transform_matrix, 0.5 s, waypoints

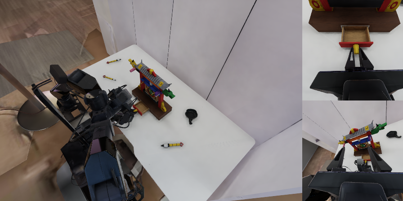R 238 -82 336, 93 28 -24, 12 -85 -52, 69. L 287 -10 29, 80 1 -60, 1 -100 0, 16. Camera 30 -471 900, 37 43 -82, 76 -65 0
right matrix: 0.351 0.119 0.929 0.238 -0.452 -0.847 0.280 -0.082 0.820 -0.518 -0.243 0.336; gripper: 0.069
left matrix: 0.595 0.015 0.803 0.287 0.011 -1.000 0.010 -0.010 0.803 0.003 -0.595 0.029; gripper: 0.016

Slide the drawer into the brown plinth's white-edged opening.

right gripper: 0.070
left matrix: 0.545 0.016 0.838 0.288 0.013 -1.000 0.011 -0.009 0.838 0.006 -0.545 0.023; gripper: 0.000
